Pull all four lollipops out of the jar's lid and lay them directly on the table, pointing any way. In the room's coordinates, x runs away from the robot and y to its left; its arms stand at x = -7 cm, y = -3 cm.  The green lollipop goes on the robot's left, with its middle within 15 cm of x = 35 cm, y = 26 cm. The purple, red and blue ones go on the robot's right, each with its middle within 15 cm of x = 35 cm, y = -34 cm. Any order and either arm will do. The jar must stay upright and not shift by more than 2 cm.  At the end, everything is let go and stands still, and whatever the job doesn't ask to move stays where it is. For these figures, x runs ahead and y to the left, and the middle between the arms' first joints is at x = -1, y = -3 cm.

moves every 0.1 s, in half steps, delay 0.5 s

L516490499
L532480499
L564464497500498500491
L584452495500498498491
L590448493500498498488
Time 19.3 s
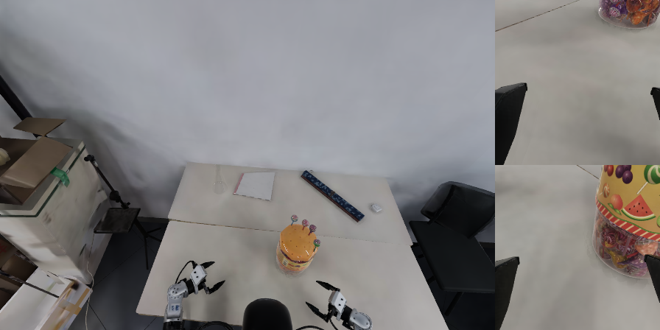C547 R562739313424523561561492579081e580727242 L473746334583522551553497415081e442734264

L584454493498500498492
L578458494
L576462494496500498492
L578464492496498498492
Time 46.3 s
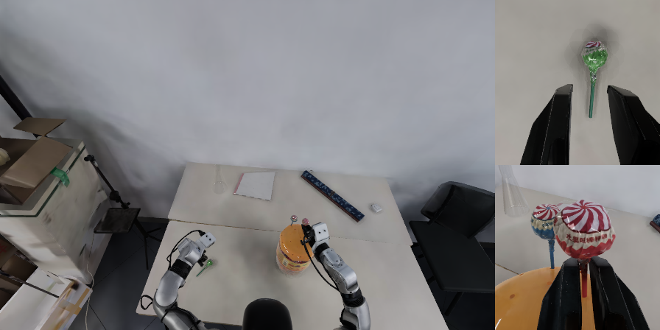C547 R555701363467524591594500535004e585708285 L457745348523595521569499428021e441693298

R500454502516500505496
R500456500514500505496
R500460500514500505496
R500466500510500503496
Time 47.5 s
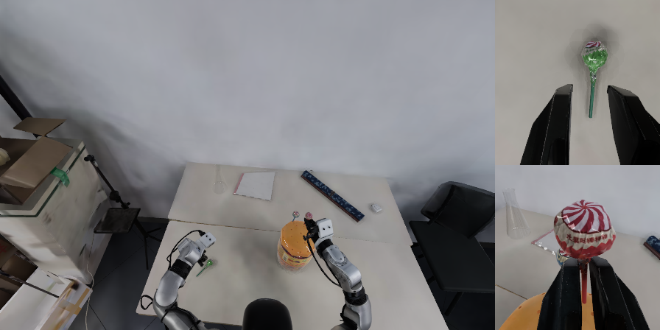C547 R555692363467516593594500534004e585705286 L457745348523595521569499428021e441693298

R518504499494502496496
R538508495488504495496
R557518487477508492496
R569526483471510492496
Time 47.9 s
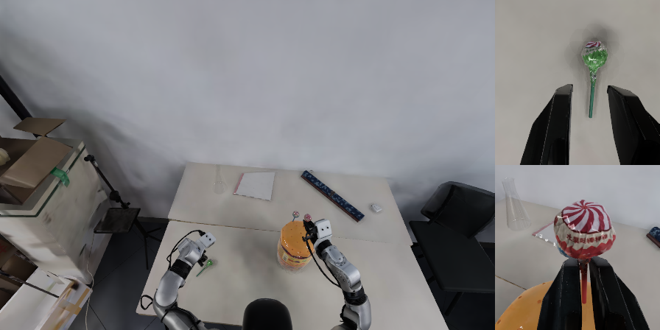C547 R555693363467518592594501534004e585704286 L457745348523595521569499428021e441693298

R551524486475506494496
R549534482473508494496
R554544478469510492496
R549536480475510492496
R546542478473508492496
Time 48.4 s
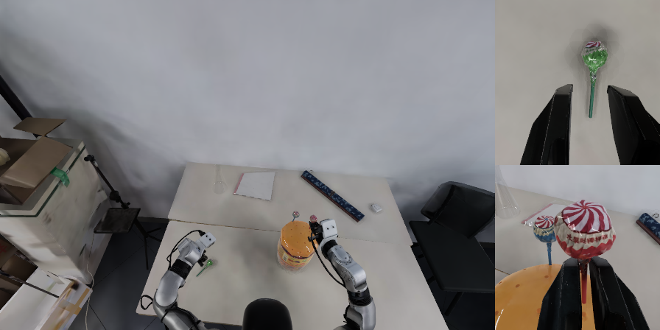C547 R564696361472530591596500529004e586701284 L457745348523595521569499428021e441693298

R548550474471510492496
R544542478475510492496
R538546475473510494496
R542554471471510494496
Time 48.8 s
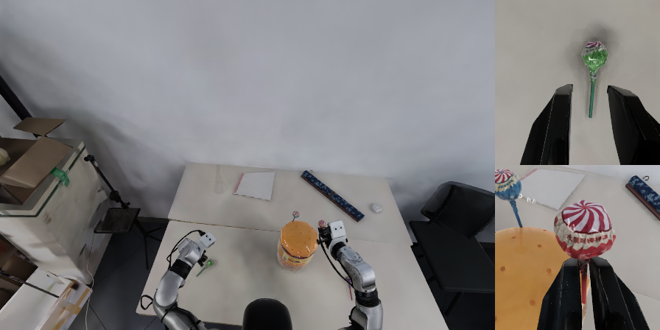C547 R572702358478546586597501524004e588697282 L457745348523595521569499428021e441693298

R538546473475510494496
R538550473475510494496
R540560469469512494496e501488492
R536552471473510494496e501486492
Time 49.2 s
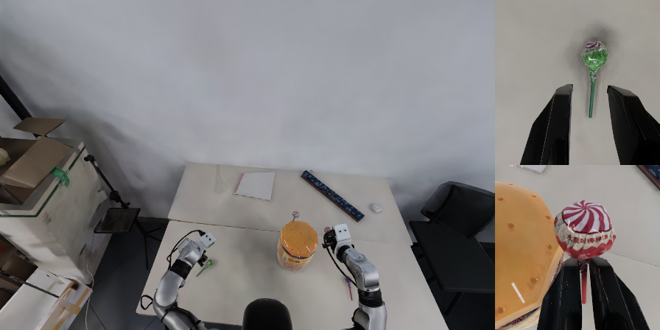C547 R579710354483559579598501520004e588695281 L457745348523595521569499428021e441693298

R534556469474510496496
R528564468472508498496
R530556470474510498496
R531560465472512496496
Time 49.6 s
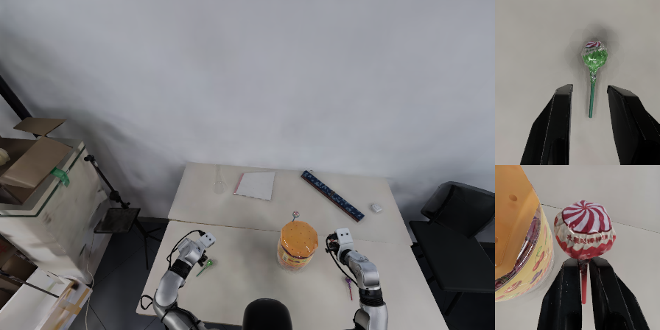C547 R585719349490572569599500514004e588694280 L457745348523595521569499428021e441693298

R529566464472512496496
R528560468474510498496
R529562466474510498496
R531566463472510498496
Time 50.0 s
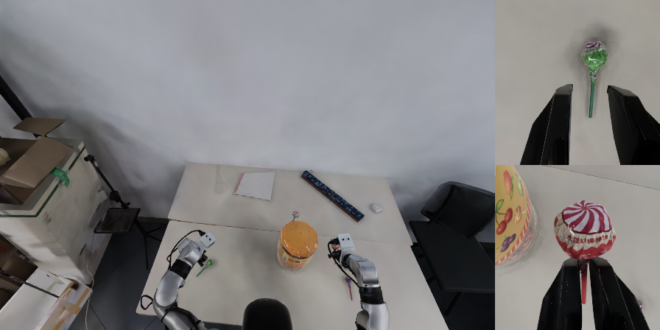C547 R590729344494582557600501509004e588694280 L457745348523595521569499428021e441693298

R527560466474510498496
R528558468474510496496
R524554470476510498496
R522548474480508498496
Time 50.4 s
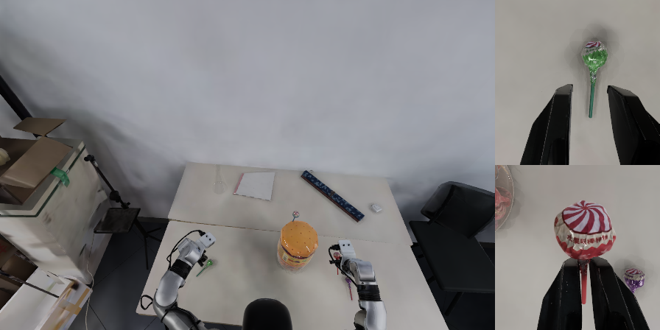C547 R594740338497590543600502503004e588696281 L457745348523595521569499428021e441693298

R520538478484508497496e493500513
R517526485488504497496e495496510
R511524487490504499496
R509524489490504499496
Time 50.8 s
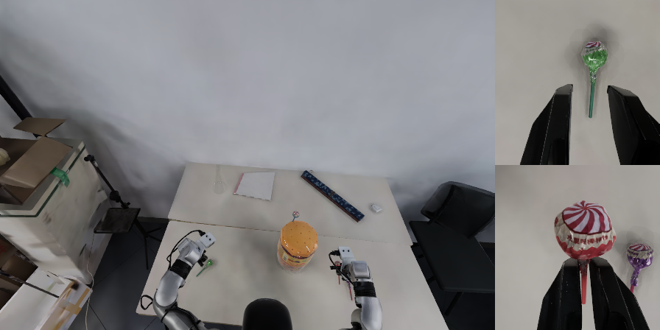C547 R596751333498596528600502498004e587698284 L457745348523595521569499428021e441693298

R508520493492504499496
R511518493492504497497
R511516493494504496497
R510514495494504496496
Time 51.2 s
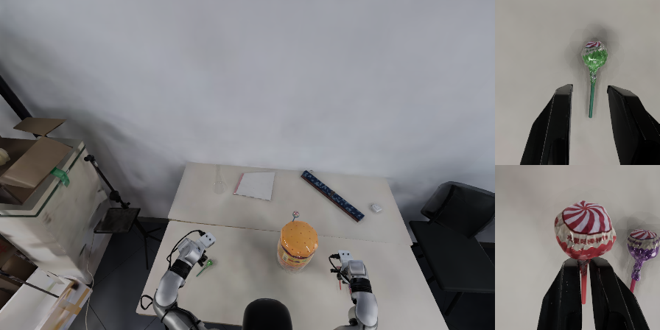C547 R599756330500598520600501495004e585699287 L457745348523595521569499428021e441693298

R510512495494502496497
R512508495494502496496
R512502495
R512500495
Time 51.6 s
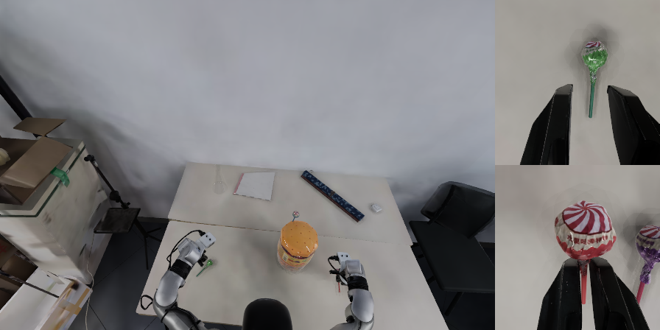C547 R598760330499599516600502494004e584700289 L457745348523595521569499428021e441693298

R510498497
R510498497
R510498497
R504500498
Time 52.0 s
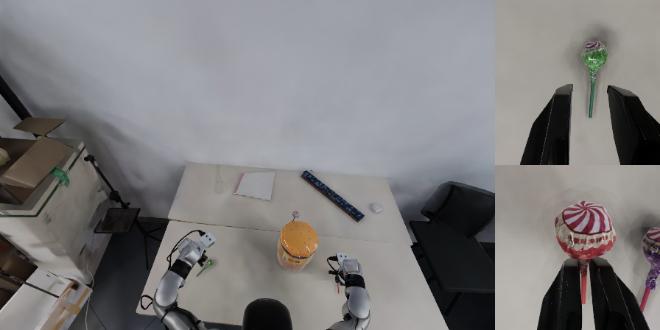C547 R598762329499599514600502493004e582701290 L457745348523595521569499428021e441693298

hold
hold
R502498500500500500518
R502498500500500500518
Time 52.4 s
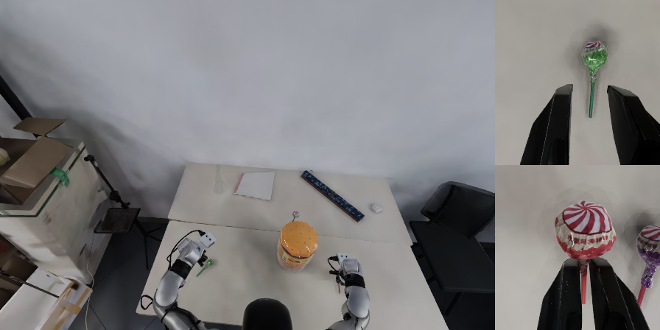C547 R599762329500599513600501493004e582701291 L457745348523595521569499428021e441693298

R502500498500500500512
hold
hold
hold
